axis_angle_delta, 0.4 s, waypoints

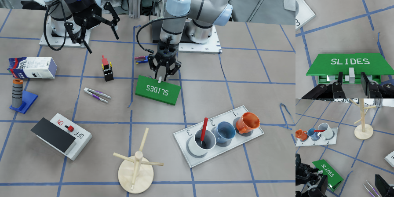R 441 -90 336, 39 43 -82, 44 -87 -25, 88. L 385 118 116, 24 -7 -97, -29 -96 0, 37. Camera 881 -1 772, -51 8 -86, 2 100 8

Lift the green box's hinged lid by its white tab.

right position: 0.0 0.0 0.0; rotation: -0.37 -0.13 -0.92 0.3
left position: 0.1 -0.1 -0.6; rotation: -0.35 0.92 -0.17 0.1; gripper: 3.6
